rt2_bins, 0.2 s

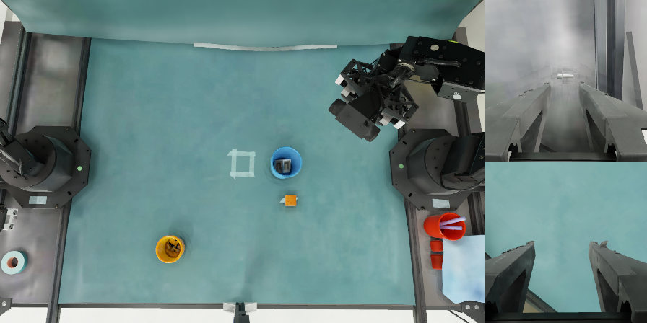R 107 -256 155, -2 -1 -100, 65 76 -2, 40. L -121 557 39, -1 2 -100, 10 100 2, 21. Camera -146 3 788, 21 -1 -98, 1 -100 1

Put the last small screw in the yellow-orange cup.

0 128 128 128 128 128 128 100 128 128 128 128 128 128 170
